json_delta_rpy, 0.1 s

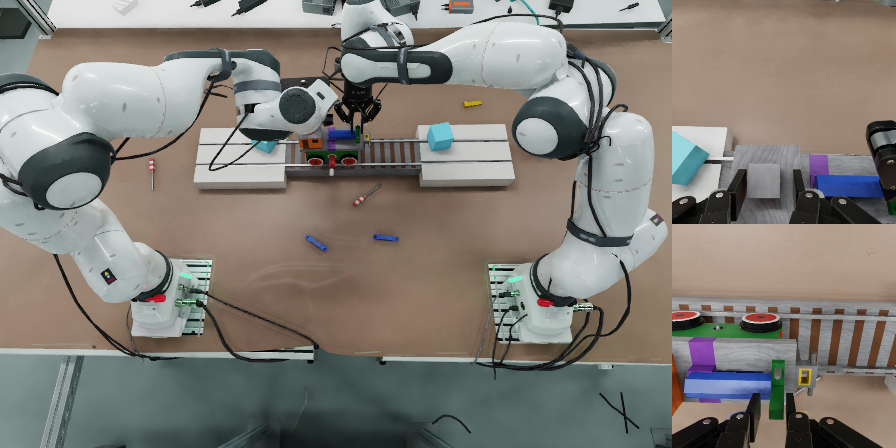R 422 -20 186, -29 0 -96, 4 -100 -1, 24. L 415 112 220, 50 1 -86, 4 -100 1, 41. Camera -248 14 1157, 36 2 -93, 1 -100 -2

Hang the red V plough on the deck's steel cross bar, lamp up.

{"right": {"position": {"x": 0.5, "y": 0.0, "z": 1.7}, "grip": 0.30}, "left": {"position": {"x": -0.3, "y": -1.1, "z": 2.2}}}
